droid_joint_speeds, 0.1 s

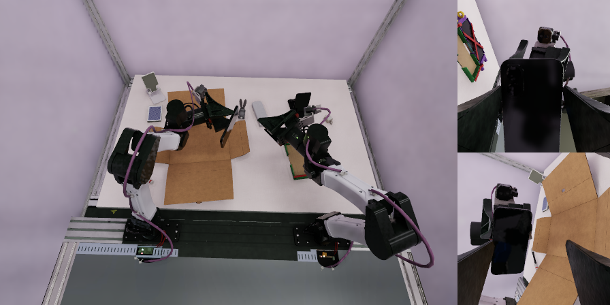R joints 22 69 32 33 -15 64, 327 -90 231, 79 60 -6, 22 -37 -90, 85. L joints -17 104 51 64 56 -91, 356 34 232, 30 -95 9, -16 4 99, 72. Camera -187 29 930, 49 1 -87, 3 -100 0

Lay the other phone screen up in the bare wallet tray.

[0.14, 0.07, -0.09, 0.33, -0.02, 0.26, 0.02, -0.01, 0.00, -0.03, 0.04, -0.04, -0.01, 0.64]
